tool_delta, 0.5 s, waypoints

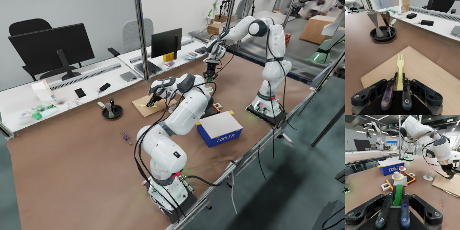R 325 815 1264, -22 37 -90, -97 -1 23, 20. L -202 936 1083, -65 76 9, 12 -1 99, 15. Camera 964, 0 70 72, 100 0 0

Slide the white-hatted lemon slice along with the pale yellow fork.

R500500500500500500480 L525501443499497499485
